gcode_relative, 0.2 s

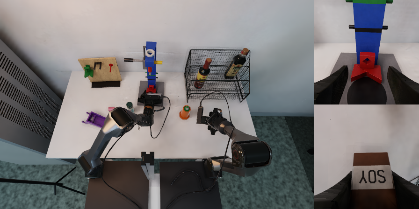R 244 -339 64, 34 -29 -89, 91 -13 39, 50. L 438 21 61, 96 -7 -26, -8 -100 -1, 60. Camera -110 0 965, 46 -2 -89, 0 -100 2

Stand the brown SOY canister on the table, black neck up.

T1 G91 G1 X1.2 Y-23.2 Z-0.1 A-4.3 B3.5 C0.2 S36.3
T2 G91 G1 X-0.3 Y0.0 Z0.2 A0.0 B0.0 C0.0 S59.7
